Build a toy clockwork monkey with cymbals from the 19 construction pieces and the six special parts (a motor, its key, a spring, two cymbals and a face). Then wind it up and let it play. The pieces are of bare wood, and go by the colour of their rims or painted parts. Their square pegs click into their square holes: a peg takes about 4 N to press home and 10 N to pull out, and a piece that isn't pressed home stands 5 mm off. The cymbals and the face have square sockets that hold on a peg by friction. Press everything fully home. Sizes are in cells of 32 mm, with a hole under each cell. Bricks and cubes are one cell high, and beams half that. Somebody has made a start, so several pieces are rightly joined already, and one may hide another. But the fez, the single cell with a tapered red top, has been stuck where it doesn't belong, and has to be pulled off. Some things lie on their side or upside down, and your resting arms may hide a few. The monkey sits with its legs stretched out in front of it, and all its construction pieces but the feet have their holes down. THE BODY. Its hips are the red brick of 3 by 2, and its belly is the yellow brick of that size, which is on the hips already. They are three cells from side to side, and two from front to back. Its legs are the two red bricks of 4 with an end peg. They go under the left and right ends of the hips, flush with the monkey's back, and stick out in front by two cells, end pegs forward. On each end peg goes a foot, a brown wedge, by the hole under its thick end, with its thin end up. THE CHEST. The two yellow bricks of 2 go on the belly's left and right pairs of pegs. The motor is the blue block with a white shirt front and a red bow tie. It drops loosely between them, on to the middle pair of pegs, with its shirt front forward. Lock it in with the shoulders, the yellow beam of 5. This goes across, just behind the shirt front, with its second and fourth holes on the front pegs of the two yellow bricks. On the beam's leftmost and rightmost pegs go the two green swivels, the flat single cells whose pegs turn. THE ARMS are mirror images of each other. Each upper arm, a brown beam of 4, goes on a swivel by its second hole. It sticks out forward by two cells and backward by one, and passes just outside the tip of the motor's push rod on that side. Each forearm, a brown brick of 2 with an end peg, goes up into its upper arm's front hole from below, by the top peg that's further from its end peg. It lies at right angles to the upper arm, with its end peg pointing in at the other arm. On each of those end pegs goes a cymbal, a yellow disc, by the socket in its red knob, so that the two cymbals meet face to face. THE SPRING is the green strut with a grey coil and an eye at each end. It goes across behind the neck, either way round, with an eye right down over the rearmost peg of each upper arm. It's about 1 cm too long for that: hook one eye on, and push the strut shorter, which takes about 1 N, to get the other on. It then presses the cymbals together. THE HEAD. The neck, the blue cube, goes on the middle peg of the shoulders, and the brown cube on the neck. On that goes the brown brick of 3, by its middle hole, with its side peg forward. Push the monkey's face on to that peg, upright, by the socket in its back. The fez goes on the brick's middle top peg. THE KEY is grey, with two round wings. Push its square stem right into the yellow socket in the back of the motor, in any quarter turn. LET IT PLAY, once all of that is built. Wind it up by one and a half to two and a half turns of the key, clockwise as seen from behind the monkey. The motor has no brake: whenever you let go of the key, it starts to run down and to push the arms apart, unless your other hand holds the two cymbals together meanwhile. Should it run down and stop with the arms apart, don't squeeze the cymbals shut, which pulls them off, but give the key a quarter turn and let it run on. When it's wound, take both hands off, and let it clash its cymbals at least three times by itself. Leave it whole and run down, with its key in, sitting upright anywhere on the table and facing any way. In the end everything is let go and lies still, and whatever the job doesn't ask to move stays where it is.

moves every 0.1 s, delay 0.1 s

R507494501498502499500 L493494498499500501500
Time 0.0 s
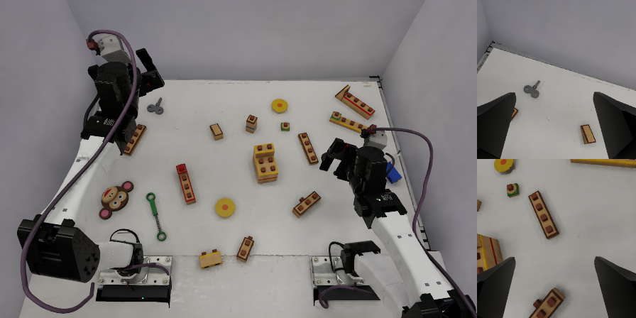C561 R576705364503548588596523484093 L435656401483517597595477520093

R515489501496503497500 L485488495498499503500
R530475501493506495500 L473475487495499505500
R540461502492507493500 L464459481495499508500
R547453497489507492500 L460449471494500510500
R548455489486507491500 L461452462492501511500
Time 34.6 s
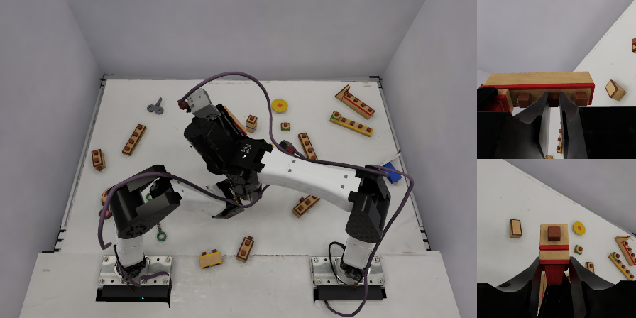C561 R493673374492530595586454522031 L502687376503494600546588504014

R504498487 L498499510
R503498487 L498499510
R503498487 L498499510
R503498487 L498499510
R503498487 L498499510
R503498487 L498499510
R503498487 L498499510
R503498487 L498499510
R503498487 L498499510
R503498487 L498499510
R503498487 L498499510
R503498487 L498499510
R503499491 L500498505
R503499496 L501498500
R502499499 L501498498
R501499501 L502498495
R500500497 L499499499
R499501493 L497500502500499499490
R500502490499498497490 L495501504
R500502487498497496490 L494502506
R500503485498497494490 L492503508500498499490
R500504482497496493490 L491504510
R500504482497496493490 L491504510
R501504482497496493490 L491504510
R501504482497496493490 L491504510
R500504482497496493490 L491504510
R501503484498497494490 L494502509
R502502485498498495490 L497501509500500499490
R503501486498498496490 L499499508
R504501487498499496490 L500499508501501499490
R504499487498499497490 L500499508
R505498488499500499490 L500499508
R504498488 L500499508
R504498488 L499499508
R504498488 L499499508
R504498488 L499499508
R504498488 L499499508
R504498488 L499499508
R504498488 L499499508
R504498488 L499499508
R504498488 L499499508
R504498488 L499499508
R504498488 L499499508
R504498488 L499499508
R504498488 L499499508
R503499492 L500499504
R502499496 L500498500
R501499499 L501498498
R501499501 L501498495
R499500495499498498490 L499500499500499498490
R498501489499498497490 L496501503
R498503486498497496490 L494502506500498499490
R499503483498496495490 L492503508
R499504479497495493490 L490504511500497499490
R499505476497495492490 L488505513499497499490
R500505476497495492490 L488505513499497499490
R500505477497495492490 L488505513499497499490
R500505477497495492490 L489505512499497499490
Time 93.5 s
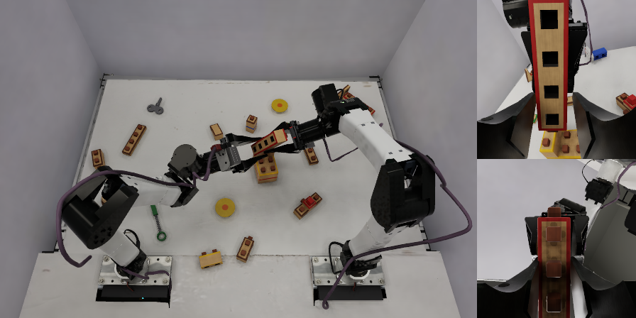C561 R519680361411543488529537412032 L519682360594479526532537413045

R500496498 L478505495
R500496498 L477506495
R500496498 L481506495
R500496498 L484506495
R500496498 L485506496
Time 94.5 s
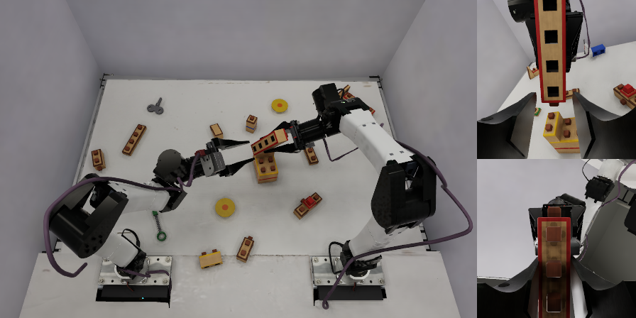C561 R519679360410542488529538412032 L510683357594479525532539414045

L493506499
L493506499497499500500
L493506500497498500500
L493506500497498501500
L494505500
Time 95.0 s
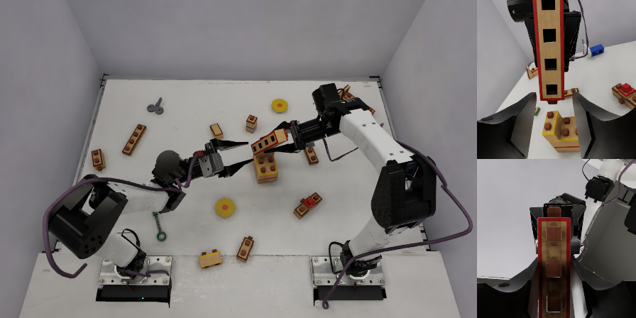C561 R519679360410542488529538412032 L509683357594479525532538413045

L497502501
L499504501
L500505502
L500505502
L500504502
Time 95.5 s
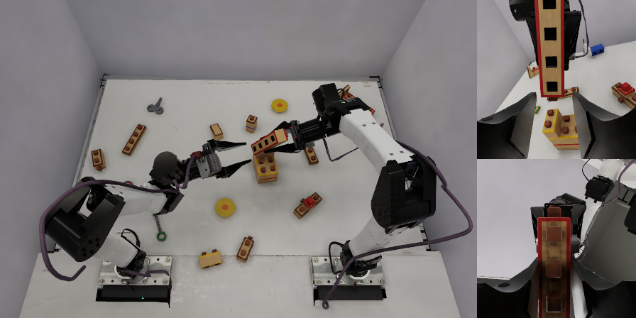C561 R519679360410542488529538412032 L508683356594478525532538413045

L500504502
L500503502
hold
hold
hold
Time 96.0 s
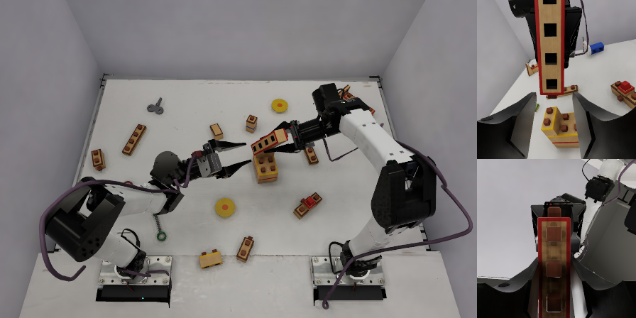C561 R519679360410542488529538412032 L508684357594480526532537413045

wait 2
R506503502503502498490
R511505504506503496490
R520509506513504492490
R529513507519505489490
R537516507523505485490 L502502504497499500509
R540519507525504482490 L504504509494497500509
R542522506525503479490 L505509519488494500507
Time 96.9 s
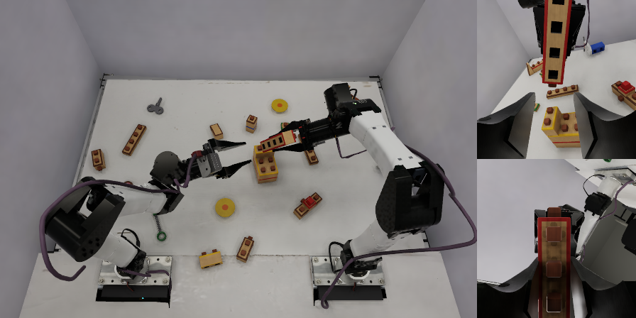C561 R528680363413550501527550418032 L508684357594480528533536413053

R543525504524502478490 L507511527484491500500
R546527501522502476490 L508510534481488500500
R548527500521501475490 L508508537480486499500
R550526499520501473490 L507510537479485499500
R551526498519500472490 L507513536479485499500
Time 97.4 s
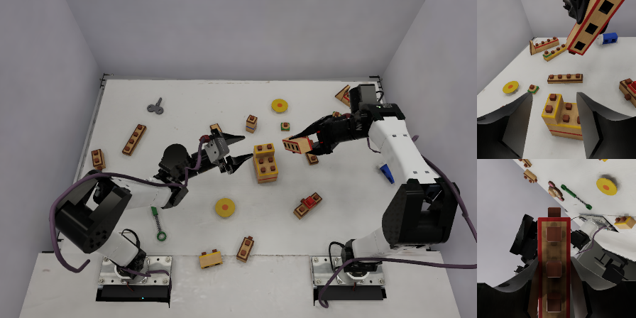C561 R541684364424563518535562430032 L509690367590489543544520413054

R553526496517500471490 L506516534479485500500
R555526495516499470490 L506516532479485500500
R542521495511499476490 L506508522485489499500
R543520493509498476490 L505508521486489499500
R546520492508498475490 L505509521486488499500
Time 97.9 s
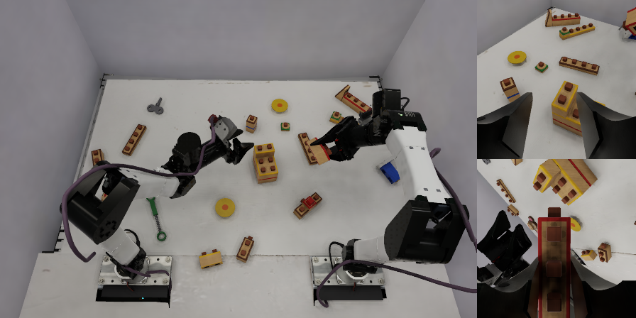C561 R558689363444575534551564442032 L509699379579504561561499421054

R541519492506499478490 L506505518489490499500
R545518490506499476490 L505506519489489499500
R546517487506498474490 L504508520488488499500
R541516489504498477490 L505504517491490499500
R546515486503499475490 L504506518490488499500
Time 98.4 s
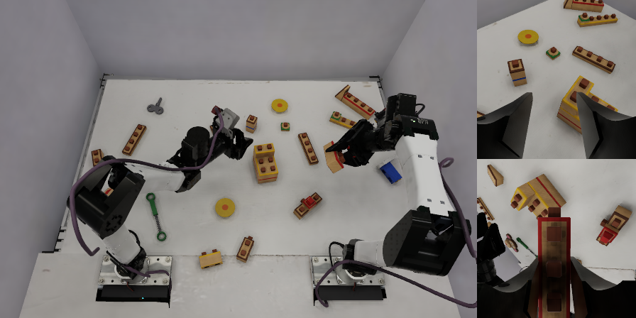C561 R569693361459582540563557447032 L508704385569515571572489432054

R548515484502498474490 L503508517490487499500
R544515485501499476490 L504504516491489499500
R547514481500498474490 L502506517491487499500
R549513479499498473490 L500507517491486499500
R546512481498498475490 L501504515493488499500
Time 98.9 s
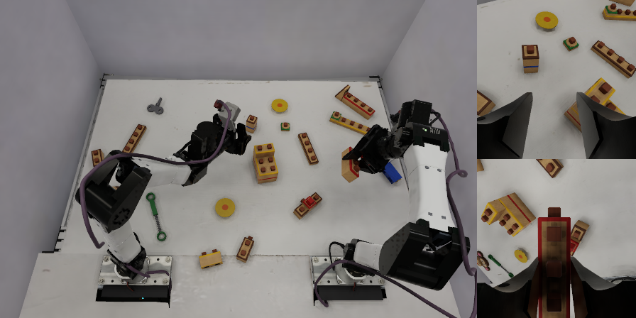C561 R583695356479587544575543451032 L506711391555528579584482448054

R548511477497498474490 L501506515492487500500
R549509474496498473490 L500506515492485500500
R545509475495498476490 L501503514493487500500
R547507472493499475490 L498506514493485501500
R548506470492498474490 L495509514492483501500
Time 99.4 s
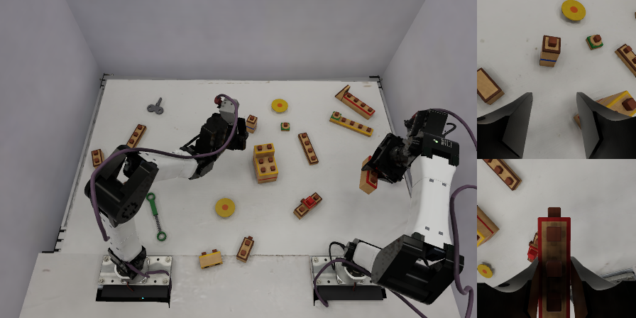C561 R596696349498590544584526451032 L503717396539538583592480466054

R540507474492499478490 L498505512494486501500
R536506475492499479490 L496507512494484502500
R533504477492499481490 L493507512494482503500
R528504481492499485490 L490508513495478504500
R523503485493500488490 L487510513495476505500
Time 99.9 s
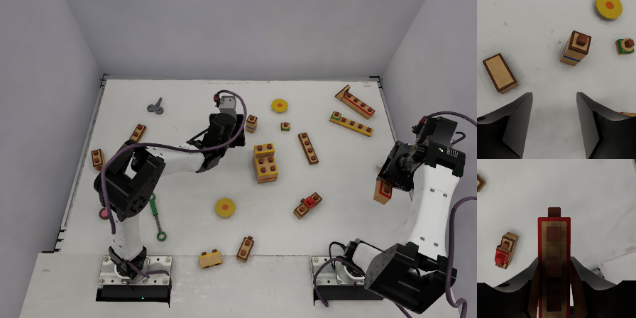C561 R604697343513590541587509452032 L499722401519548586598482488054

R516503490494500491490 L484509510496475506500
R513503492495500492490 L482508509496475507500
R513503493496501493490 L480505508498475508500
R512503493496501493490 L479503507499474509500
R511503494497501494490 L478504506501476510500
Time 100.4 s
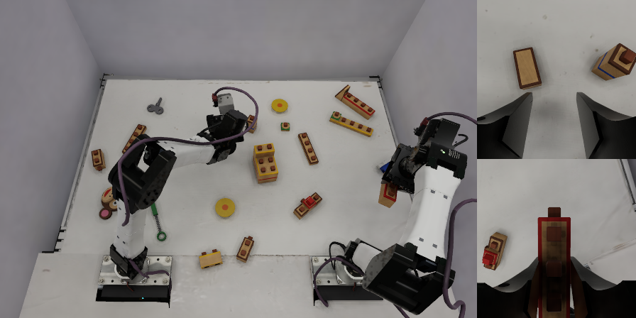C561 R606698341516591538588504453032 L492727404489553584598491518054

R509501496498501495490 L480504505501479510500
R506500498499501497490 L484503503502484508500
R504499500 L489502504502490505500
R502499501 L494500505503494503500
R500499502 L498499507503497502500
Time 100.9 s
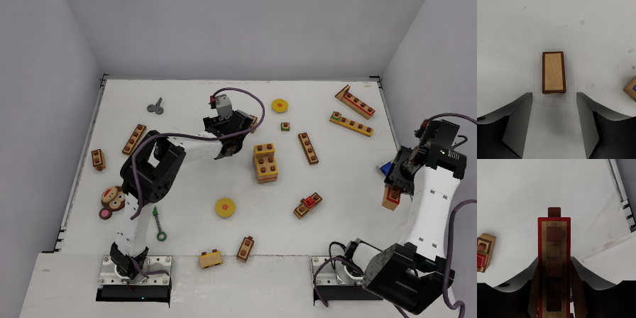C561 R609698339520591536588499452032 L486731405471552580594500534054

R500499502 L499500508503497501500
R499499503 L501501509503498500500
R499499503 L502500511503498500500
R499499502 L502497511504499499500
R499499502 L502494511504499499500
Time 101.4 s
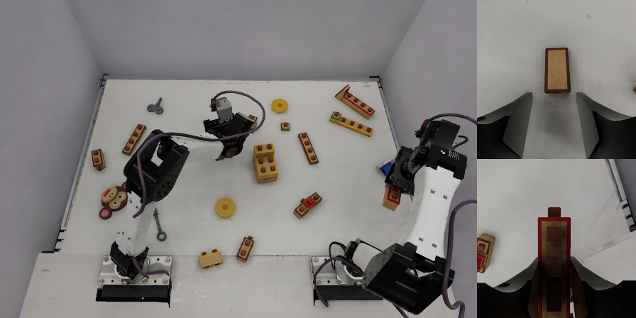C561 R609698339520591536588499452032 L485735405469552579594503535054

R499499502 L502490511505499499500
R499499502 L503490509504499499500
L503491508504499499500
L502491508503499499500
L502491508503499499500
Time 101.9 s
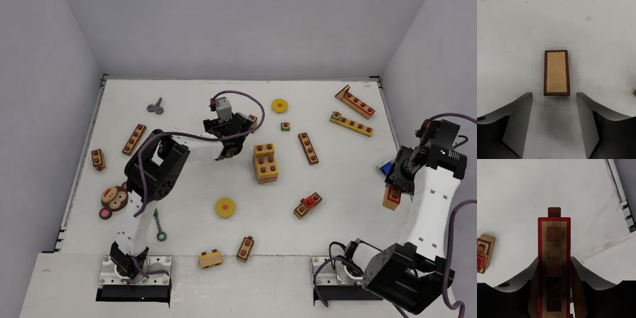C561 R609698340520591536588499452032 L485735406469551580594501535054

L502493506
L501496503
hold
hold
hold
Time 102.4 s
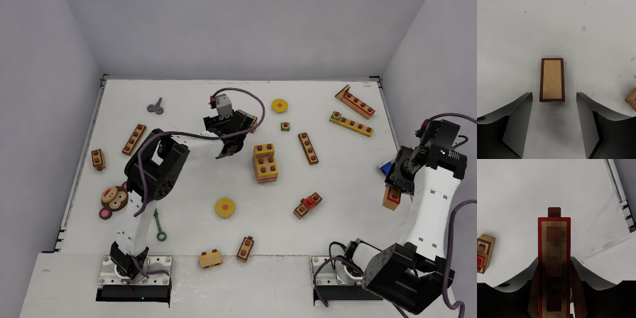C561 R609698340520591536588499452032 L486733408469550581593499536054

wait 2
L499505504501501500500
L498509509
L496515511
L495519511
L496516510
L499513508500501499500
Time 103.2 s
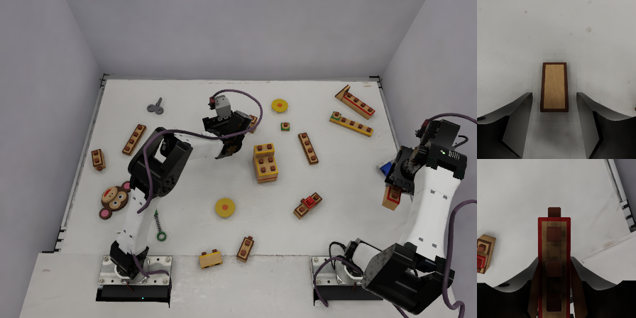C561 R609698340520591536588499452032 L483738411467549581593501537054

L501510506
L501508504499501499500
L502505503500501499488
L503502502500501499488
L503500501500502498491
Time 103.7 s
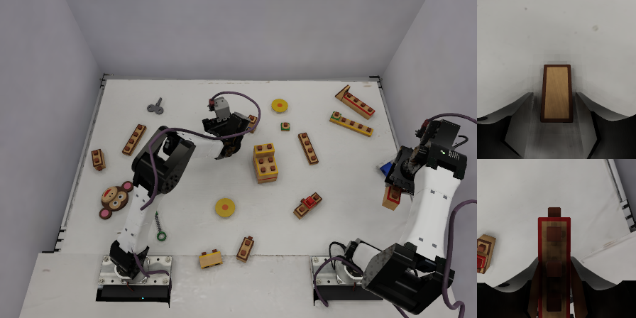C561 R609698340520591536588499452032 L483741412466549580593502538043

L502500501
L502500501
L502500501
L502501500
L502501499
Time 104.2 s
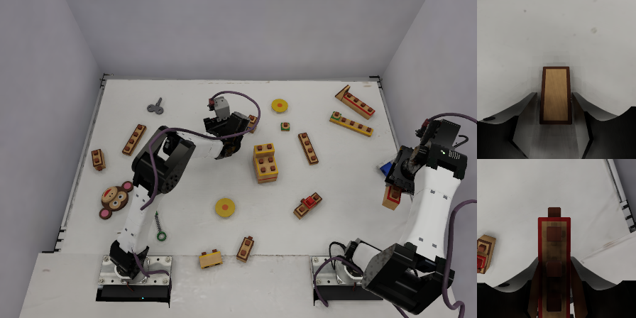C561 R609698340521591536588499452032 L483741413467548581593501537043

L502502499499501499460
L501501498499501500460
L500501498499500500470
L500501498499500500470
L500501498499500500470
L500493498
L500485498
L499473498
L499461498
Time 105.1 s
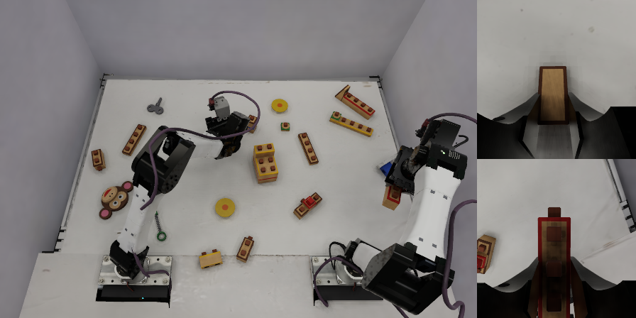C561 R609698340521591536588499452032 L483741413468550581593501536031

L500462499
L502465503503499499490
L502473504503499498490
L501482502
L501483502
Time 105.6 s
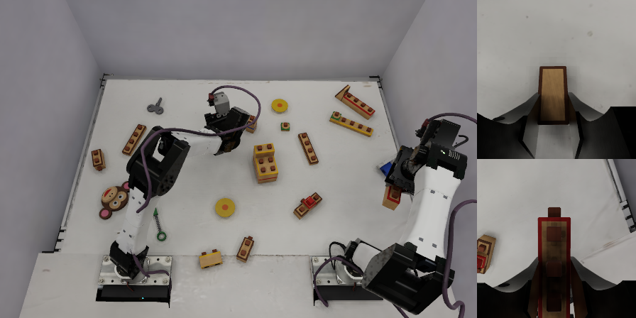C561 R609698340520591536588499452032 L483736412468551580593503536032

L502482503503499499490
L502482504504499498490
L502483504504499498490
L501488503503499499490
L501495502
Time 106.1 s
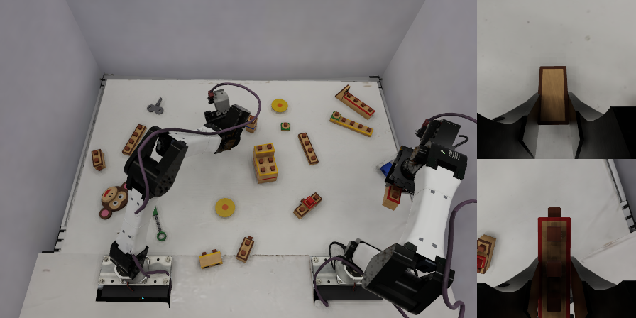C561 R609698340520591536588499452032 L483732412468550581593501536032

hold
L497504499
L497505499
L497505499
L498505498
L498505498
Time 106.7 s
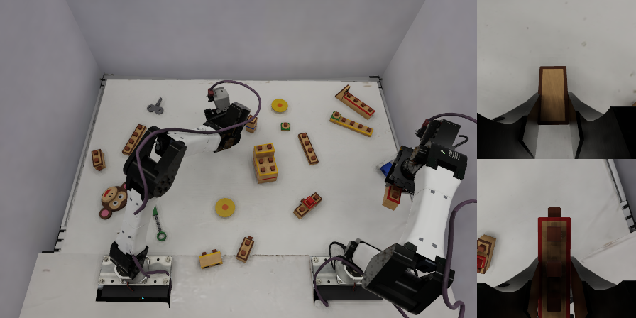C561 R609698340520591536588499452032 L483730413468549581593500536032

L499505499
L499505499
L499505499
R497500510504499501490 L499505499
R493499521507499503490 L499505499
R488497534512498504490 L500505499
R483496544515497506490 L500505498
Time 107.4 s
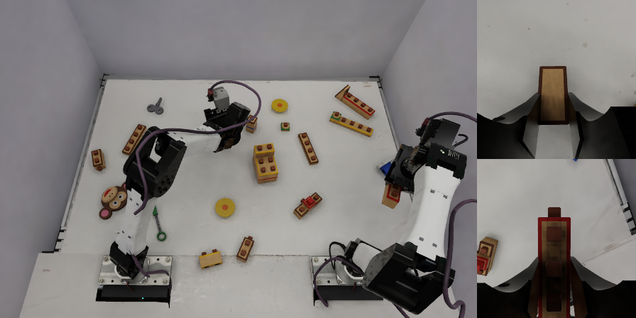C561 R608698343519590539588502453032 L483730413468549581593500537032

R482495546517497507490 L500505499
R480493547518497508490 L499505499
R478492548518497509490 L499504499
R476492546518496509490 L499504499
R473492545517496510490 L500504499
